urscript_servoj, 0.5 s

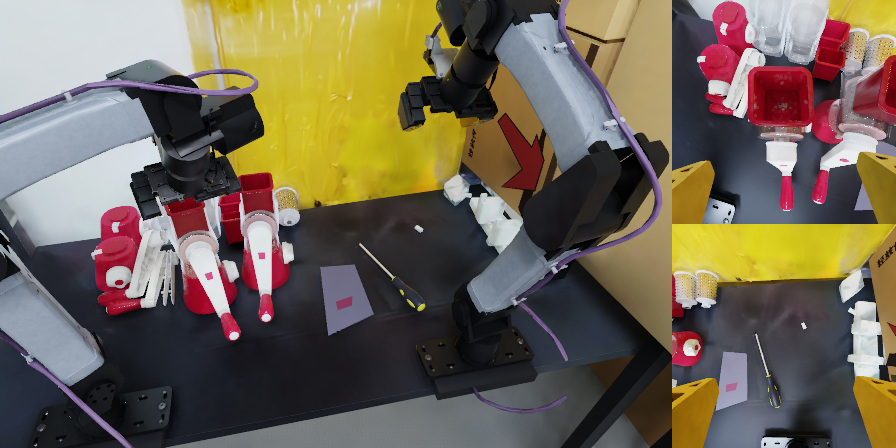R joints 8 71 100 -86 3 6, 251 -286 347, 54 1 -84, 1 -100 -1, 93. L joints -60 83 91 -91 -35 -78, 204 144 274, 54 20 -82, 34 -94 -1, 93. Camera -371 20 665, 76 -16 -63, -20 -98 1
servoj([0.1382, 1.2421, 1.7424, -1.4952, 0.0596, 0.1122]) # right
rq_move(1) # right
servoj([-1.0442, 1.4476, 1.5824, -1.5900, -0.6030, -1.3552]) # left
rq_move(0) # left

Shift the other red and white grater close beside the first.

servoj([0.1387, 1.2470, 1.7444, -1.4855, 0.0560, 0.1114]) # right
rq_move(0) # right
